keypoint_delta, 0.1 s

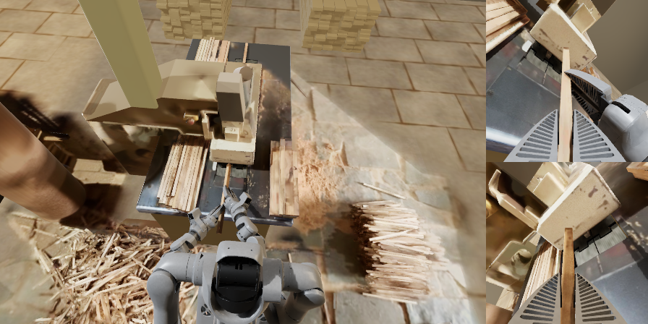R -61 1293 632, -33 40 85, 70 71 -6, 21. L -86 1293 524, 49 41 77, 70 -71 -7, 22. Camera 1426, 2 85 53, 100 -2 0

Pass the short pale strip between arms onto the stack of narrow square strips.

R500500500488488501512512499 L500501499494506500508493499
